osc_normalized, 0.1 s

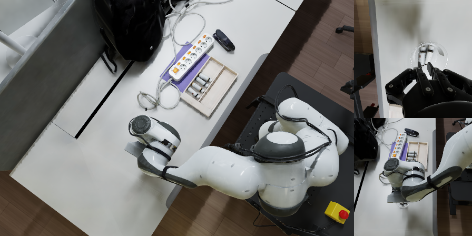R 456 351 117, -10 8 -99, 99 5 -10, 23. Camera 329 346 1231, 9 -14 -99, -83 -56 0

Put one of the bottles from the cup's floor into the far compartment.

[0.000, 0.000, 0.000, 0.002, -0.002, -0.003, 0.49]
